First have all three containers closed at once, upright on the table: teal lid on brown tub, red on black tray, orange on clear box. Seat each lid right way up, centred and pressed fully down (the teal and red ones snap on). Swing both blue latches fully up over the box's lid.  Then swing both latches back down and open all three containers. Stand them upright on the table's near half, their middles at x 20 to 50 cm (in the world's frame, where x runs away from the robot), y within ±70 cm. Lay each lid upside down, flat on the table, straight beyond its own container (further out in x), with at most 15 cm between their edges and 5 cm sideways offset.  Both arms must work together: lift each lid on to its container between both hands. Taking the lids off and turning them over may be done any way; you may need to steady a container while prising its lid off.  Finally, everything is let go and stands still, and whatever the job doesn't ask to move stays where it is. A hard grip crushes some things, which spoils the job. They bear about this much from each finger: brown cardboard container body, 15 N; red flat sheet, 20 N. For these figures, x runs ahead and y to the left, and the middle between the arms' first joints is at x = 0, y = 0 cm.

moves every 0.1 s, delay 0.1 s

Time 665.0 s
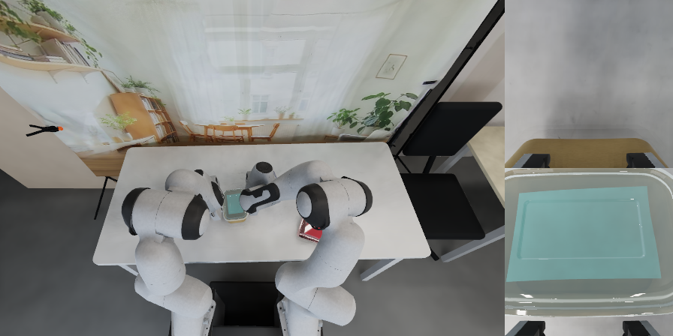C556 R492791396476597496490501599048e554662331 L459793392524597503489500599047e443655319

R519507460 L543502463
R514512466 L538506468500502499500
R509515470 L533509473
R504513476 L528508480501503499500
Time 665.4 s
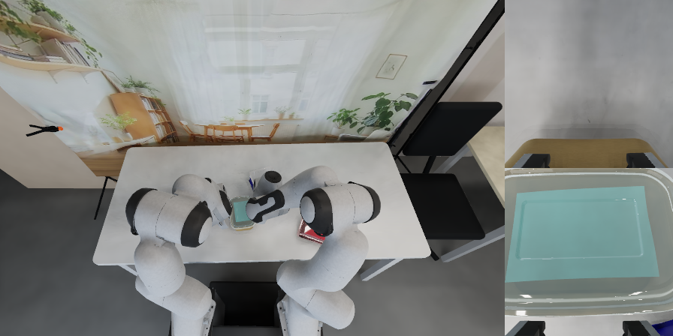C556 R500793388476597498491500600048e555659326 L466795384524597503488500599047e445654317

R499512482 L524509487501503499500
R495513487 L520510492501503500500
R492510490 L517507495500503500500
R491511492 L515508497500503500500
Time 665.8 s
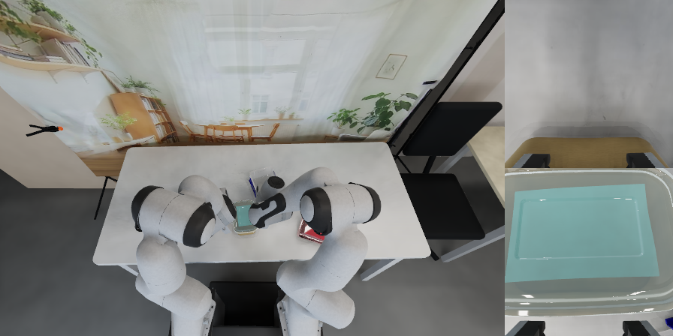C556 R503797384477597498491500600048e555660327 L470798379525597503488500599047e448655318

R490511493 L515508498501503499500
R490512493 L515508498501503499500
R490512493 L515509498501503499500
R490512494 L515509499500503500500
